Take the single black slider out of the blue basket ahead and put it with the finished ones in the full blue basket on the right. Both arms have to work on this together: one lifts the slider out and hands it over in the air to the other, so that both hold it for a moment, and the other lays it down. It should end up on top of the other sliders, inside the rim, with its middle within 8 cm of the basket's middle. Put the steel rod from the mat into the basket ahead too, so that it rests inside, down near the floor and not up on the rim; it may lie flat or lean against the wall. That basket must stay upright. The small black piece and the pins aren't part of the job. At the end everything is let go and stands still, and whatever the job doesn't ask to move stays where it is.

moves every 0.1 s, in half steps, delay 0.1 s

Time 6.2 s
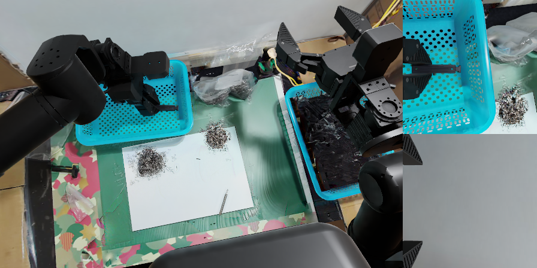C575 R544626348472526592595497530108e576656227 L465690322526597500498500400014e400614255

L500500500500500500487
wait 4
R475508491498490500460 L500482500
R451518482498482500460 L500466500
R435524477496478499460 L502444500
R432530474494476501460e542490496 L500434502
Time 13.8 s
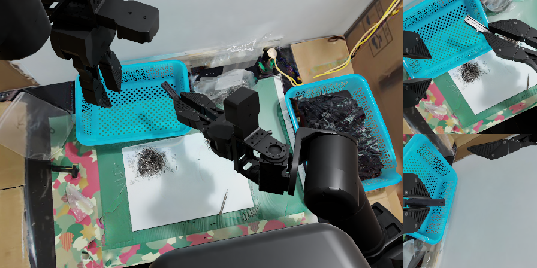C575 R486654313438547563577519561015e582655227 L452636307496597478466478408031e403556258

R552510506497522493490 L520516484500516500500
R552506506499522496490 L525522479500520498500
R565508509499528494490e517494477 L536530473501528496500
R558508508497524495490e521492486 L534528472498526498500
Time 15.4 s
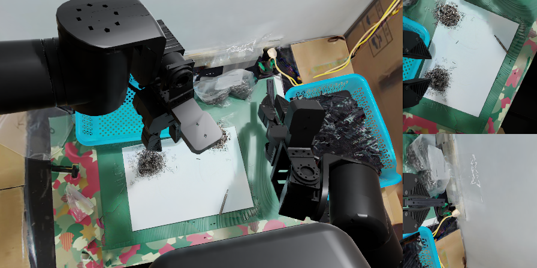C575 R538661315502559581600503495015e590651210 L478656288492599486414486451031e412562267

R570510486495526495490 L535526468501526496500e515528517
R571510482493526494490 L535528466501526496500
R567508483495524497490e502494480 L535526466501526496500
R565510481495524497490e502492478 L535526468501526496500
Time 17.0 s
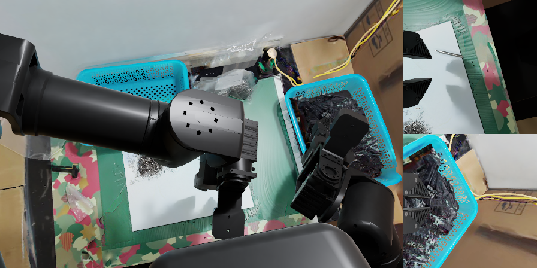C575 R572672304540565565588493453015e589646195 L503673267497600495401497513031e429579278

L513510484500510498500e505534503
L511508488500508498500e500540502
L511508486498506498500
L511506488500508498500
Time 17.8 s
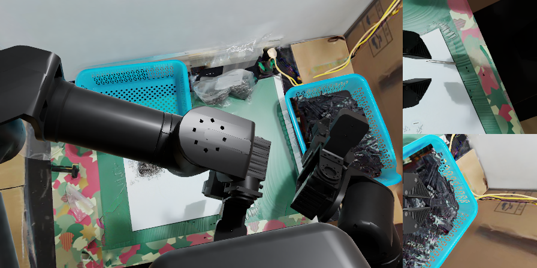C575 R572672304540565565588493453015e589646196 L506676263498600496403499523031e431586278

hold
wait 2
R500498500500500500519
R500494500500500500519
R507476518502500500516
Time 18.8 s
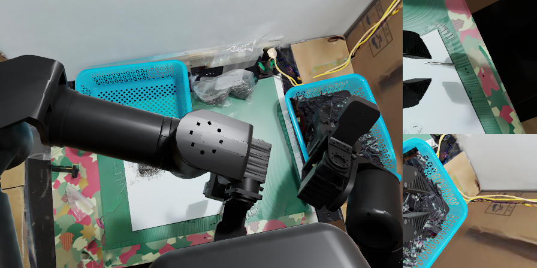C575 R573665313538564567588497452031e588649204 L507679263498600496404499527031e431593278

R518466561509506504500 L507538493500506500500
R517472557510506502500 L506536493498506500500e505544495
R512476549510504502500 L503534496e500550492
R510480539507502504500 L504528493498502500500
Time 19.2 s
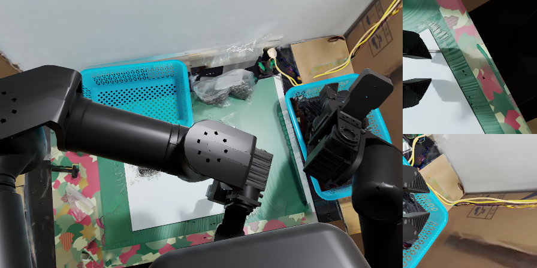C575 R575661323539561569587502450031e586653213 L509686262499600497405500531031e433598278

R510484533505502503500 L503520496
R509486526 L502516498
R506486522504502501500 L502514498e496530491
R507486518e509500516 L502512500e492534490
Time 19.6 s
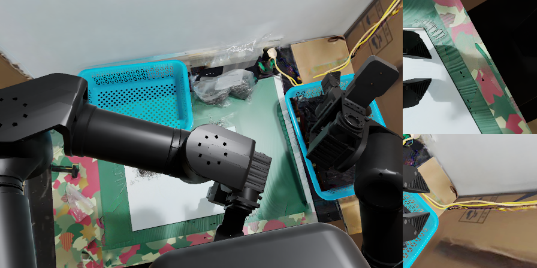C575 R576659328538560570586505449031e586654218 L509689262498600497405499532031e433603277

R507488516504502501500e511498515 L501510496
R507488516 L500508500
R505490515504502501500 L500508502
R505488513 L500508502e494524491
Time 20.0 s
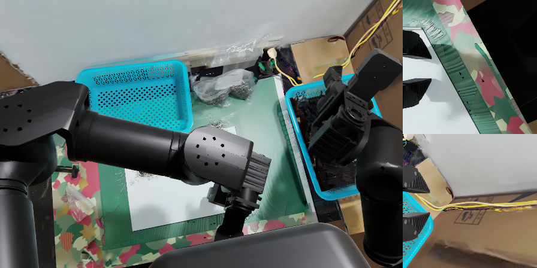C575 R577658330538560571586506449031e586654221 L509691261499600497405500532031e432607276

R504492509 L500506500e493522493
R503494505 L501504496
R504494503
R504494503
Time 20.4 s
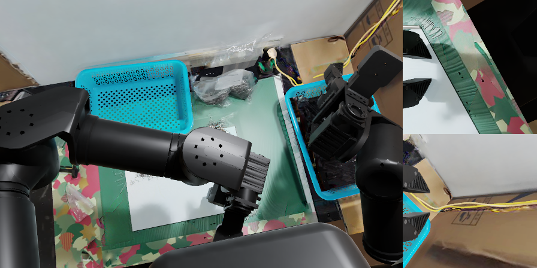C575 R577657331538560571586506449031e586654222 L509692261499600497405500532031e432608275

R504494503
R504496501
R504496501
R504494503
R504494503
R504494501
R504496501
R504494501
R504494503
R504494503 L509466504503500496500
R504494501 L519434506503500495500
R504496501 L546444514508502489500
R504496501 L565476519513500484500
R504494503 L569490514512500482500e527520499
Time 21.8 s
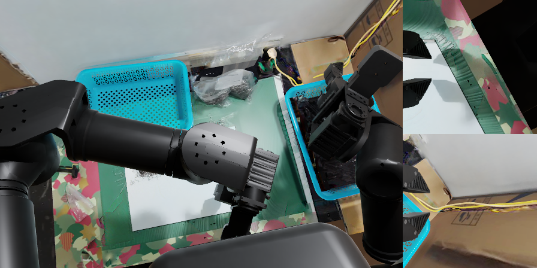C575 R577657331538560571586506449031e586654222 L517683264506600502405505531031e433607276

R504494503 L542494506506500489500e515522497
R504494503 L530510502504500493500
R504496501 L529522506505500495500
R504496501 L528524504505500495500
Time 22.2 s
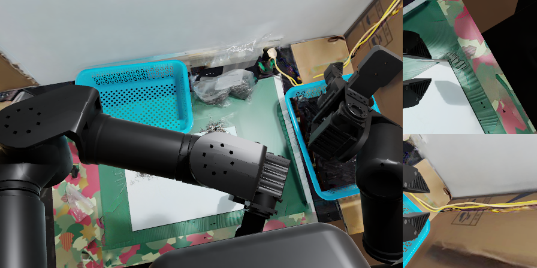C575 R577657331538559571586506449031e586654222 L525685266513599507406510532031e437610275

R504494501 L522518504503500495500
R504494503 L518516502503500496500e506530489
R504494503 L510510502e504532489
R504494501 L506510493
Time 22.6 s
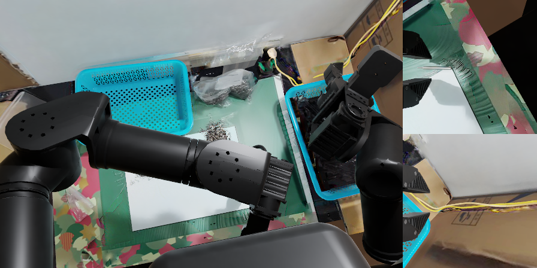C575 R577657331538559571586506449031e586654222 L529688266516598509406512532031e438614274

R504494501 L502510500
R504496501 L500514500
R504494503 L500514498
R504494503 L501516496e498524487
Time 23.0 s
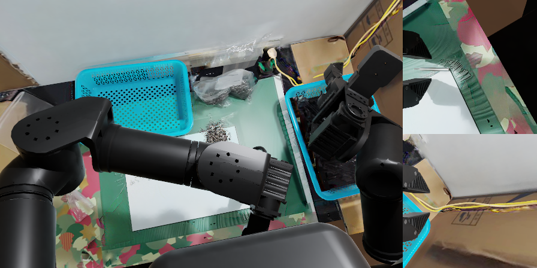C575 R577657331538560571586506449031e586654222 L529690267516598510406512531031e439617273

R504494503 L500510498e498526487
R504496501 L499506496
R504496501
R502496500
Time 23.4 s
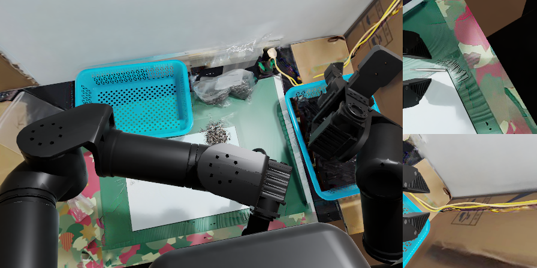C575 R577657331538559571586506449031e586654222 L529691266516598509406512532031e439619272

R502496500
R502496500
R502496500
R502496500
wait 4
L500500500500500500469
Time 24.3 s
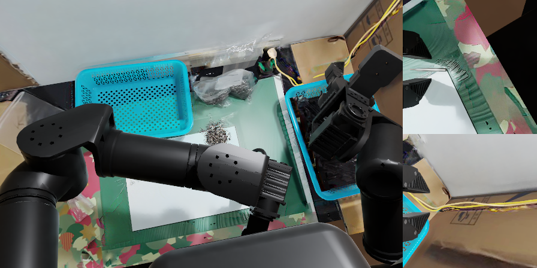C575 R577657331539559571585506448031e586654222 L529691266516598509406512532031e439619272

L500500500500500500469
L502500500500500498478
L502500500500500498495
hold
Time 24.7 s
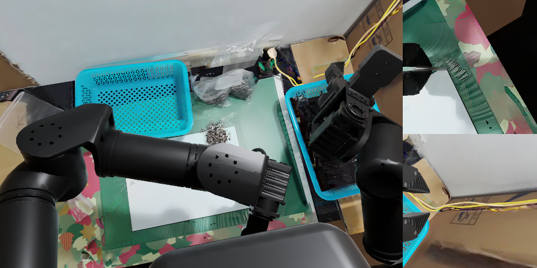C575 R577657331539559571585506448031e586654222 L529691266516598510406512532005e438619272

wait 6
L498480502
L493462503500498502496
L471432523501494504496
L449412541501490504496
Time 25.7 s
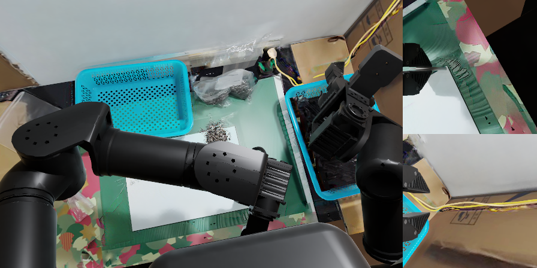C575 R577657331539559571585506448031e586654222 L526685267514599509405511530005e436617272

L443424550504492503496
L450446545504494501496
L449458539
L464470527e466452505
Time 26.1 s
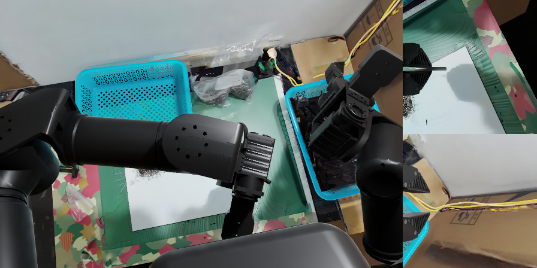C575 R577657331539559571585506448031e586654222 L515674276512599510404509525005e427609273

L461474531502496502496e467450503
L448474536
L440472543502496502496
L461480533
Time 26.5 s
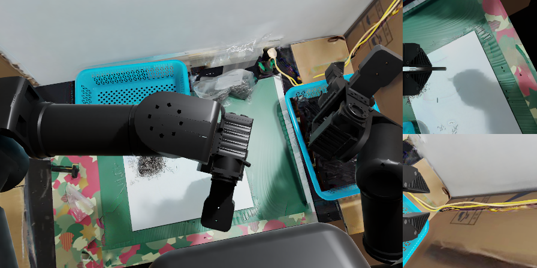C575 R577657331539559571585506448031e586654222 L505669282510599511403508524005e419602272

L461482533502496500496
L452482537500496502496e466466489
L441480547502494502496e462462486
L456486536
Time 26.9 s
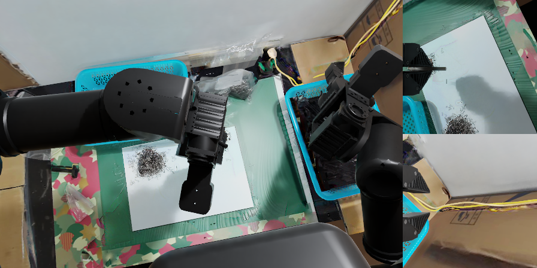C575 R577657331539559571585506448031e586654222 L496666289509599512402507521005e412598270

L457490532
L450492537500496500496
L437490546502494502496
L459490532
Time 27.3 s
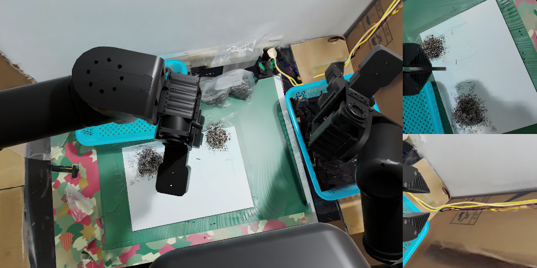C575 R577657331539559571585506448031e586654222 L485666296508599512402505519005e406595267

L459494532500496500496
L450498537500496500496
L437498546502494502496
L458498534
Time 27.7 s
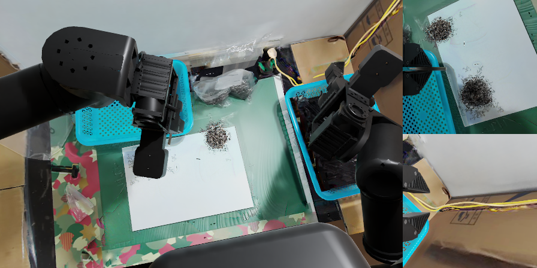C575 R577657331539559571585506448031e586654222 L475666302507599512402505517005e402593264

L458504534502496502496
L449512539500496502496
L440514545500492502496
L457508532502494502496
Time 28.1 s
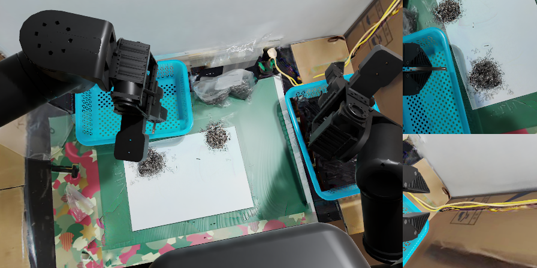C575 R577657331539559571585506448031e586654222 L466668310505599513401503514005e401593263

L461520529502496502496
L459534530500496502496
L450542533500492502496
L467530522e500522498
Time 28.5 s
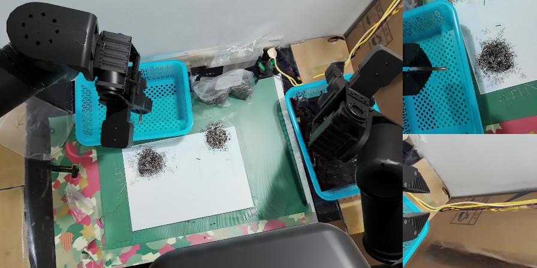C575 R577657331539559571585506448031e586654222 L457674316503599514401502510005e400595262

L483534513500496502496e504526499
L492542509
L497542505500498500496
L495534503
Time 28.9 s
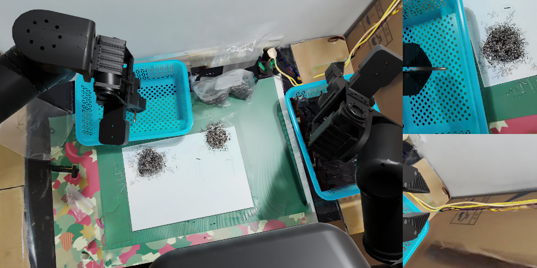C575 R577657331539559571585506448032e586654222 L454682318502599514400500508005e401599262

L497526504500498500496
L499520504
L502516502
L504514501
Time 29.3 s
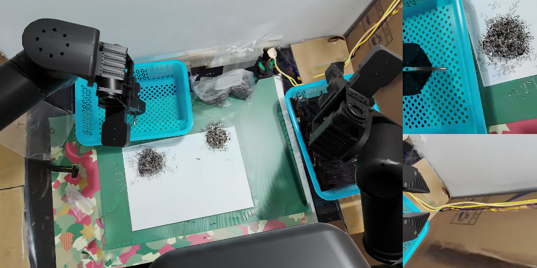C575 R577657331539559571585506448032e586654222 L453687318501599514400500508005e401601262

L504512501
L504512501
L502512502
L502510502
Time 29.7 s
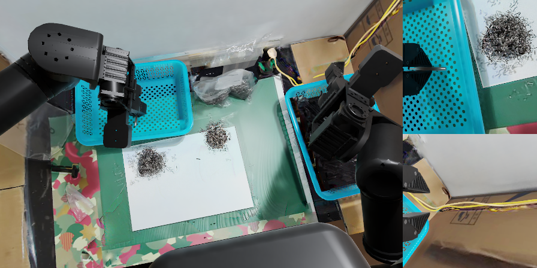C575 R577657331539559571585506448032e586654222 L453689318501599514400500508005e402602262

L504504501
L504500501
L504498501
L504498501
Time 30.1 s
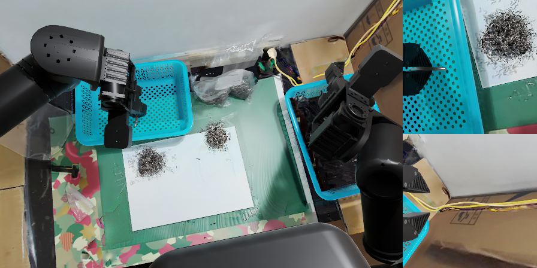C575 R577657331539559571585506448032e586654222 L453690318501599514400500507005e402603262

L504498503
L504498503
L504498501
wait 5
L502496500500498500529
L502494500500498500529
L502464498500500500524
L500434498500500500509
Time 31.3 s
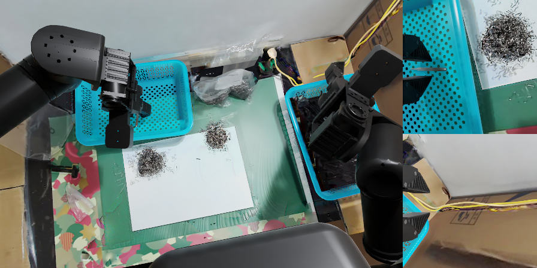C575 R577657331539559571585506448032e586654222 L454688317501599513400500507030e401601262

L502406498
L504394493
L503406495
L500422498
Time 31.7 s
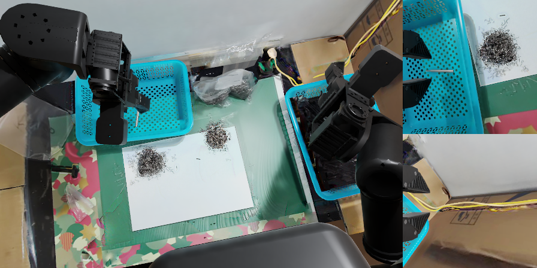C575 R577657331539559571585506448032e586654222 L454670316501599513400501507032e399595261

L500458500
L499484504e500504500
Le500510500
hold
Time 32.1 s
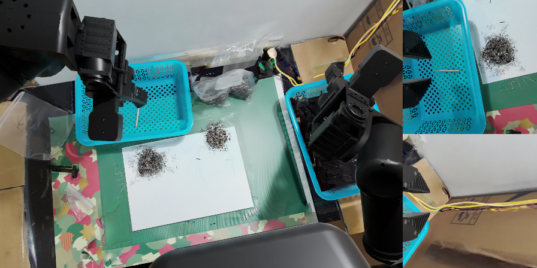C575 R577657331539559571585506448032e586654222 L455664315501599514400500507032e398593261

hold
hold
hold
hold
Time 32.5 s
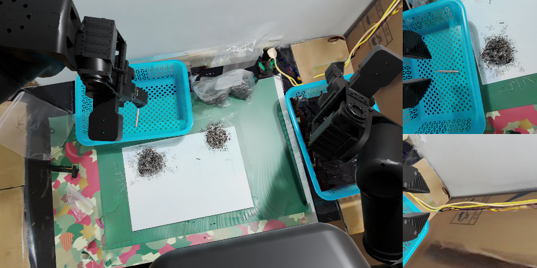C575 R577657331539559571585506448032e586654222 L455664316501599514400500507032e398593261

hold
hold
hold
hold
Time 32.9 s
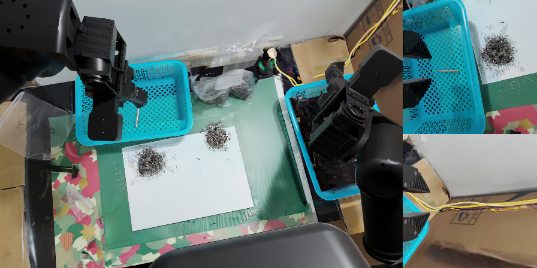C575 R577657331539559571585506448032e586654222 L454664316501599514400500507032e398593261

hold
hold
hold
hold
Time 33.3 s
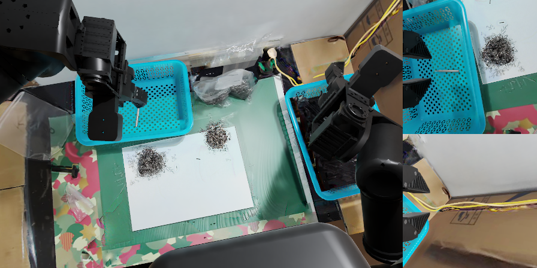C575 R577657331539559571585506448032e586654222 L454664316501599514400500507032e398593261

done
